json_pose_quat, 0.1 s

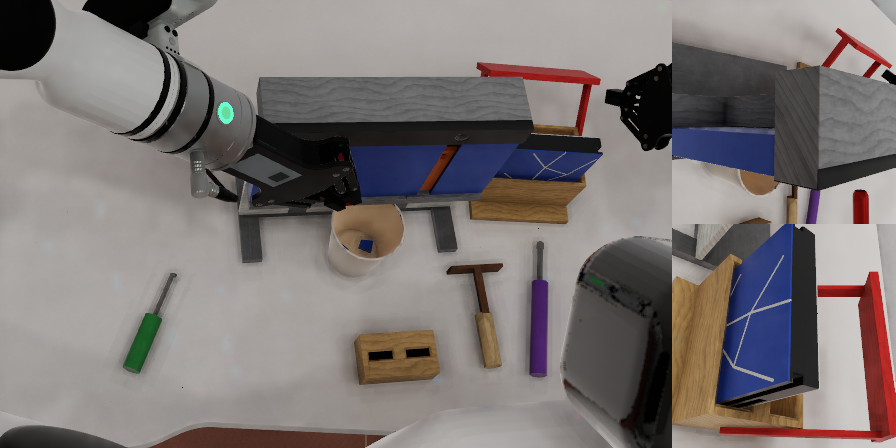R 467 -285 96, 61 39 -69, 75 -1 66, 0. L 290 57 229, 3 -71 -71, 3 -71 71, 8. Camera -2 201 860, 38 -20 -90, -8 -98 18
{"right": {"position": [0.467, -0.285, 0.096], "rotation": [0.113, 0.602, 0.693, 0.380], "gripper": 0.000}, "left": {"position": [0.290, 0.057, 0.229], "rotation": [0.382, 0.924, 0.020, 0.007], "gripper": 0.008}}

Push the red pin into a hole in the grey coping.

{"right": {"position": [0.468, -0.284, 0.087], "rotation": [0.113, 0.601, 0.689, 0.389]}, "left": {"rotation": [0.382, 0.924, 0.019, 0.007], "gripper": 0.000}}
